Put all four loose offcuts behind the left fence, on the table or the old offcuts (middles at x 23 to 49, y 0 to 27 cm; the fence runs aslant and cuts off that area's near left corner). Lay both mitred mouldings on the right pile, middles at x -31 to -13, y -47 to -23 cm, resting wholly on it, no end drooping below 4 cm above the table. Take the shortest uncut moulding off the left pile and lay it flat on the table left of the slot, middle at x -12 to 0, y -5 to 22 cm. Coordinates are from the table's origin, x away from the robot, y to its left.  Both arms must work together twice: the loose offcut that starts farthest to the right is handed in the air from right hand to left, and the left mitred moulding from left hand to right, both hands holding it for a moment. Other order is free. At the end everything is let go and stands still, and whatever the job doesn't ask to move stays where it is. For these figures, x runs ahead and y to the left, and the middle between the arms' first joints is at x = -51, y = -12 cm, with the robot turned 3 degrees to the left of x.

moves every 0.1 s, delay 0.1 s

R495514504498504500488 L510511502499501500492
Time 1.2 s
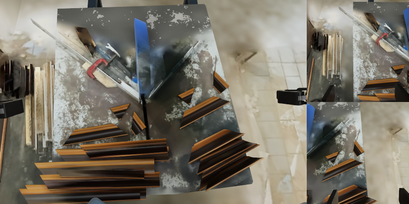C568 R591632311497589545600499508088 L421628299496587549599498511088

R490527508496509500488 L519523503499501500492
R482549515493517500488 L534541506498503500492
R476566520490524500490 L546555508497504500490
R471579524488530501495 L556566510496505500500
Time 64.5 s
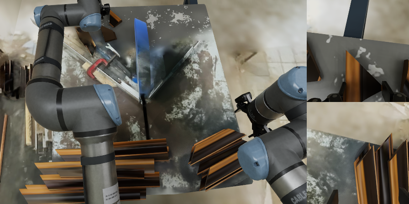C568 R582689307500600500537500407087 L443732447493595530597500523055

L500504500500500500515
L500503500499500500515
L500503500499500500513
L500502500
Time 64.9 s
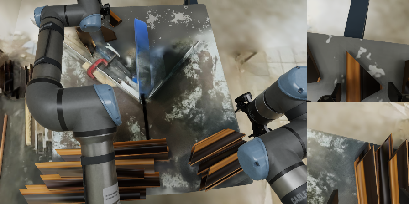C568 R582689307500600500537500407087 L443732447493595530597500523070

hold
hold
hold
hold
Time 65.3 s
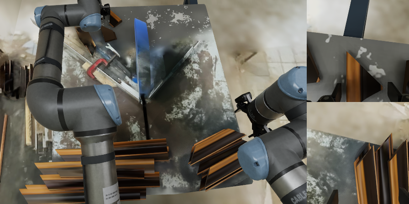C568 R582689307500600500537500407087 L443733447493595530597500523070

hold
R485503497500501500487 L501485493
R470507495500502500487 L501470487
R447512492500505500487 L496455468499501500518
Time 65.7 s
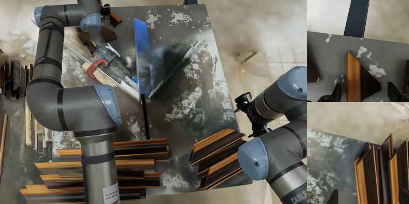C568 R581689306500600500537500407087 L443733447493595529597500523070

R428516489500506500490 L490442451498502500518
R414520487500508500493 L481445432497503499518
R405522485500509500500 L474450418496503499517
R401523484500510500500 L469456409495504499500
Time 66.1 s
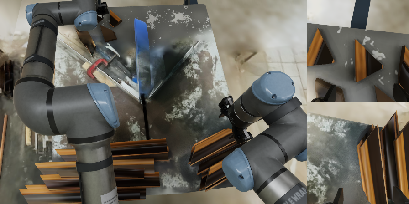C568 R566693305500600500532500405074 L441721437494596527598500522086

R398524483500510500500 L466461403494504499500
R397524482500511500500 L465463401494504499500
R397524482500511500500 L465465400494504498500
R396523483500511500500 L465465399493504498500
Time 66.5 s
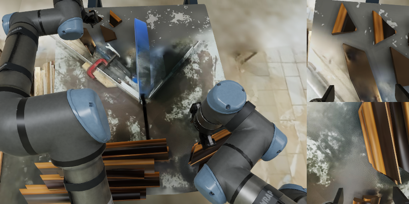C568 R539699300501600499523499403074 L432711411496597522598500518088

R396523483500511500500 L465465399493504498500
R396523483500510500500 L465466399493505499500
R397523483501510500500 L465466399493505499500
R406521484501508501500 L465466399493505499500
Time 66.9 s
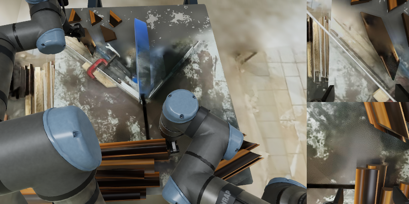C568 R517704297501600499515499401074 L424704390497599517599500515088

R416519486501507501500 L465466399493505499500
R440514490500505501500 L465467399493505499500
R460509493500503500500 L465467399493504499500
R478505496 L465467400493504499500
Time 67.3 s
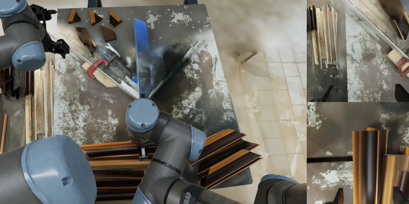C568 R497709294500600500509500400074 L415695366499599511599500510088

R488502498 L465467400493504499500
R494501499 L465467400493504499500
R497500500 L466467400493504500500
L468470407494504500500
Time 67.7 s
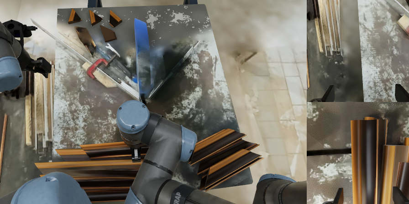C568 R493710294501600500508500400074 L406687342500600505600500507088

L471472414495503500500
L480480438497502500500
L487487459
L494493477
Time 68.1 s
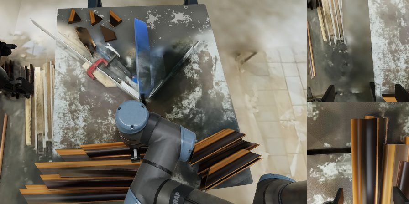C568 R493709294501600500508500400074 L399681322500600501600500504088

L497497488
L499498494
L500499497
hold
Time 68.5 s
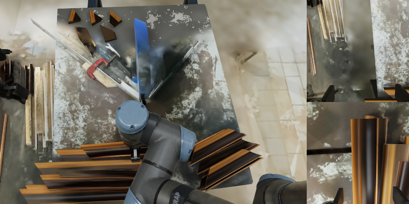C568 R493709294501600500508500400074 L397680318500600500600500504088

hold
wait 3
R500515500
R500529500
R499545500
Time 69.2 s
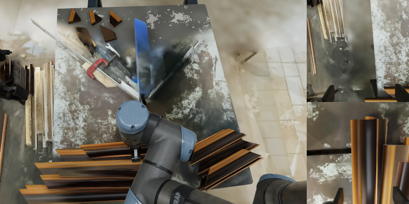C568 R493710294501600500508500400074 L397679318500600500600500504088

R500556500
R500554500
R500549500
R500537500
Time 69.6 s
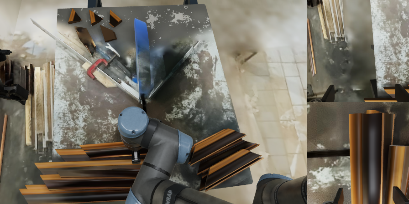C568 R493722294500600500508500400074 L398680318500600500600500504088

R500527500
R500517500
R500510500
R500506500
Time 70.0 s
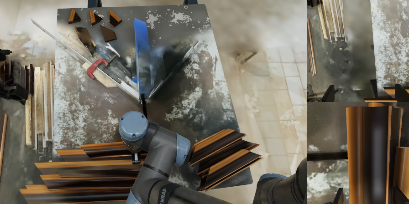C568 R493729294500600500508500400074 L397679318500600500600500504088

R500504500
R499502500500501500460
R499501500500501500460
R499500500500501500460
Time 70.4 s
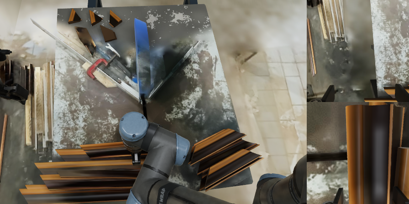C568 R493730294501600500508500400074 L397679318500600500600500504088

hold
R500499500500500500460
R500499500500500500460
R500487500500500500460
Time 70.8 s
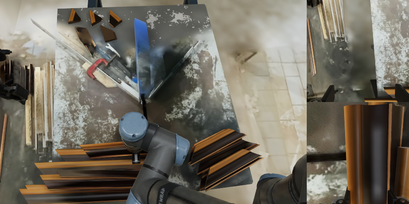C568 R493730294501600500507500400052 L397679318500600500600500504088

R500475500500500500460
R500460500
R499449500
R499457500
